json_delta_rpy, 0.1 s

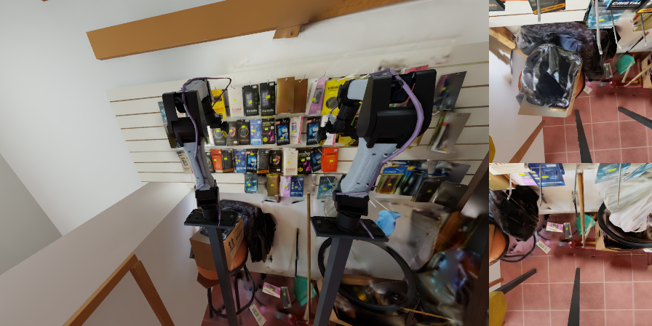R 270 -282 494, 44 2 -90, 0 -100 -2, 94. L 279 288 555, 45 -3 -89, -3 -100 1, 94. Camera -416 12 672, 91 18 -36, 16 -98 -7

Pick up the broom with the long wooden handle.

{"right": {"position": {"x": -0.5, "y": 0.8, "z": -8.7}, "rotation": {"roll": -0.1, "pitch": 0.3, "yaw": 0.0}}}
